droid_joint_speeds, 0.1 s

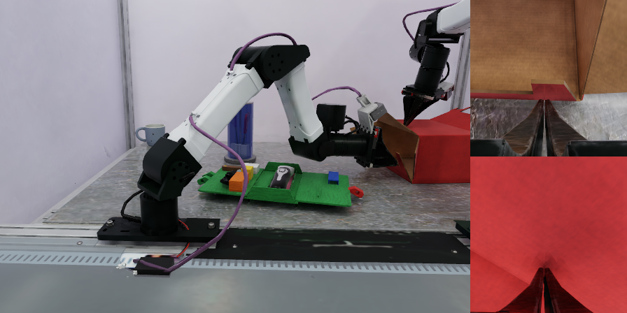R joints -2 118 108 -70 -5 49, 416 -274 139, 17 10 -98, -75 -64 -19, 0. L joints -49 140 78 58 33 2, 327 -209 53, 13 -99 -6, -99 -13 0, 0. Camera -551 157 300, 96 4 -26, 4 -100 0

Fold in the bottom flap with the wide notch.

[0.00, 0.00, 0.00, 0.00, 0.00, 0.00, 1.00, -0.04, 0.08, 0.20, -0.18, -0.04, 0.01, 1.00]
